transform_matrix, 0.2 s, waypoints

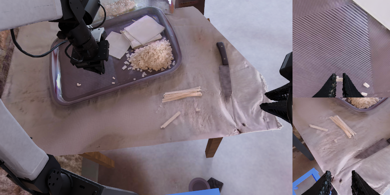R 291 -90 145, 16 76 -63, 98 -21 -1, 25. L 336 350 26, -2 -1 -100, 37 -93 0, 10. Camera 75 2 536, 36 31 -88, 35 -92 -18
right matrix: 0.141 0.978 0.155 0.291 0.610 -0.209 0.764 -0.090 0.780 -0.013 -0.626 0.145; gripper: 0.025
left matrix: 0.930 0.368 -0.021 0.336 0.368 -0.930 -0.006 0.350 -0.022 -0.003 -1.000 0.026; gripper: 0.010

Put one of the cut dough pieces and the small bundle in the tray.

right matrix: 0.146 0.977 0.154 0.291 0.610 -0.211 0.763 -0.090 0.779 -0.018 -0.627 0.144; gripper: 0.026
left matrix: 0.938 0.346 -0.013 0.337 0.346 -0.938 0.002 0.353 -0.011 -0.006 -1.000 0.031; gripper: 0.026
